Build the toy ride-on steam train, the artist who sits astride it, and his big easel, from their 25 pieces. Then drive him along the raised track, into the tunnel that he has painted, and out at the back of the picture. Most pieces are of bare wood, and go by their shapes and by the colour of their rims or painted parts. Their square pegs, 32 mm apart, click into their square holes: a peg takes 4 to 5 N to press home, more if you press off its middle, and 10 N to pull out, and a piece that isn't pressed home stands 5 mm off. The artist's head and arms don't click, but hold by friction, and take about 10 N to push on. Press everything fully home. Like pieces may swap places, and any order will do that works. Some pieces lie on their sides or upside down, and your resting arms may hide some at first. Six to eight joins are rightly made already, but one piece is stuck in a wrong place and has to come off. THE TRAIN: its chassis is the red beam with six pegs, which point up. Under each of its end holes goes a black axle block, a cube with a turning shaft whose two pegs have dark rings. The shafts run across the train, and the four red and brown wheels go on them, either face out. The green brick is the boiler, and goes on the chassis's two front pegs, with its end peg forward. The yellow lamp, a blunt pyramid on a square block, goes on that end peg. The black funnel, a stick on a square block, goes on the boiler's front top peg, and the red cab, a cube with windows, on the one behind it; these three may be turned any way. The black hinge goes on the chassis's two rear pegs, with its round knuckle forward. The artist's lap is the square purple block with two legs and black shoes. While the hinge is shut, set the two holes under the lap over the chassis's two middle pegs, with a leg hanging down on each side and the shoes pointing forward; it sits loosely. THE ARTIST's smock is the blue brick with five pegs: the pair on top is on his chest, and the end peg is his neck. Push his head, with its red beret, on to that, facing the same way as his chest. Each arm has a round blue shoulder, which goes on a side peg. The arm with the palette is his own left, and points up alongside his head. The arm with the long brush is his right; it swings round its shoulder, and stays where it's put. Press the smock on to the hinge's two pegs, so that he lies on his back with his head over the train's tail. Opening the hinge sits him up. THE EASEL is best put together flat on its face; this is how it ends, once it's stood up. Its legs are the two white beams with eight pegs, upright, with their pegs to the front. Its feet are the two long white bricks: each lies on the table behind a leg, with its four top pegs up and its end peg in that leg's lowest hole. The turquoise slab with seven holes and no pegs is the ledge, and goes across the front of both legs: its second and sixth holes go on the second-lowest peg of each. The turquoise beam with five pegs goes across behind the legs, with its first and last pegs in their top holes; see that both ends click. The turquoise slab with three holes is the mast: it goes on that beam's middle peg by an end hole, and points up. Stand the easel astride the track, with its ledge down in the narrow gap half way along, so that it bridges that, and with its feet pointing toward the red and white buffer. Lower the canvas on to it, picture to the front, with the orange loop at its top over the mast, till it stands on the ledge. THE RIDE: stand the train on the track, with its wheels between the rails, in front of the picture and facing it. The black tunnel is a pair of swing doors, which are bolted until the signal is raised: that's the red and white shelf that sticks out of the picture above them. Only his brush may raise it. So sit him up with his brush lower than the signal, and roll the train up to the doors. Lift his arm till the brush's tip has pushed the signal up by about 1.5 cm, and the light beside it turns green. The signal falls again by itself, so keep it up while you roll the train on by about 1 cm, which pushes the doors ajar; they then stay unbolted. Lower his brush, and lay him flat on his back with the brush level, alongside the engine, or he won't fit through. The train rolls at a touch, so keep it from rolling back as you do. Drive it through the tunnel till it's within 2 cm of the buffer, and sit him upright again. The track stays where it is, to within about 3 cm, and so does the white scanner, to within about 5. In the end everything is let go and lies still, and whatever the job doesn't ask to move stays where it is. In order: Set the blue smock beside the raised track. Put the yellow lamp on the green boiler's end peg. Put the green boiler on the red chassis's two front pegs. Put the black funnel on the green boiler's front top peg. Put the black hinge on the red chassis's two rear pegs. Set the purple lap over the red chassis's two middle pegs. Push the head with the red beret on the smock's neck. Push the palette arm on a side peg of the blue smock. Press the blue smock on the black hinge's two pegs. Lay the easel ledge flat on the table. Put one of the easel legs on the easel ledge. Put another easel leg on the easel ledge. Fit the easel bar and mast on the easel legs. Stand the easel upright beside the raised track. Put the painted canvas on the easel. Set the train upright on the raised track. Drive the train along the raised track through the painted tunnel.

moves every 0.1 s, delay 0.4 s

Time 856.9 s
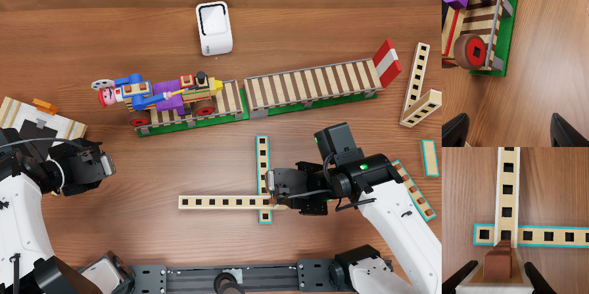C571 R533697289450586500498499600031 L438690307548572550532539413057

R525530495496502483490
R514519497498501490490
R505508500499501496490
R501502501500501499490
R497499501499500502490
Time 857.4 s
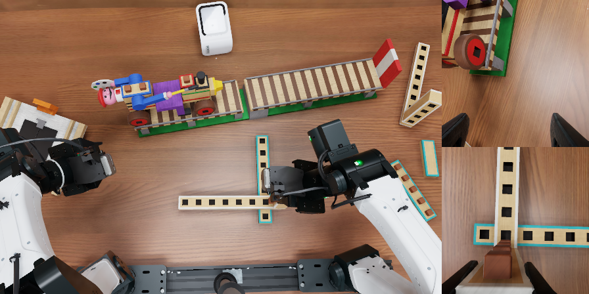C571 R533697289451587500499499600031 L438690307548572550532539413057

R498500501
R498500501
R498500501
R498500502
R498500502
R498500502
R498500502
R498500502
R498500502500500501527
R498500502500500501527
R499500502500500501523
R499500502
R499500502
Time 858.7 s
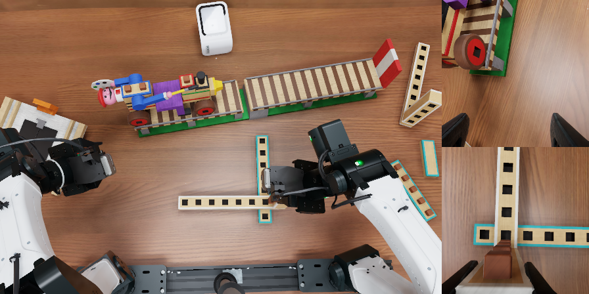C571 R533696289451587500499500600034 L438690307548572550532539413057

R499499502
R499499503
R498499503
R498499503
R499499503
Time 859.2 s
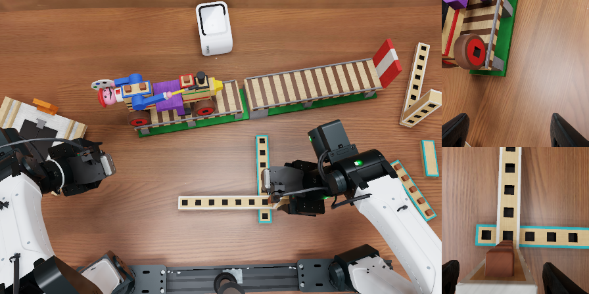C571 R532697288450587499499501600057 L438690307548572550532539413057

R499499503
R499499503
R499499503
R499499503
R499499503
R498499503
R498499503
R499499503
R499499503
R499498503
R499498503
R499498503
R499498503
R499498503
R499498503
R499498502
R499499502
R499499502
R499499501
R500499501
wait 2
R508484500
R516469500
R521455503503500500500
R520448508507498501500
R519458518507505500500
R518470530507513498500
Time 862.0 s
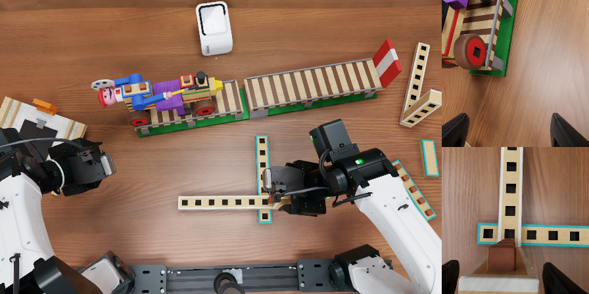C571 R535695287451587496500505600057 L438690307548572550532539413057

R520480534504520497500
R523485533500524496500
R526487532499527495500
R528487534499528495500
R531489534499529496500
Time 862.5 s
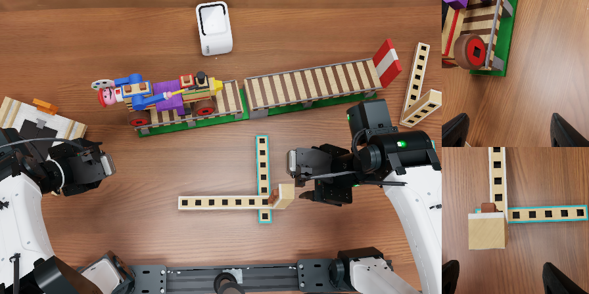C571 R543680295451587506511500599057 L438690307548572550532539413057

R533490533499530496500
R534490531499530496500
R535490530499530496500
R537491529500530497500
R539492528500530497500
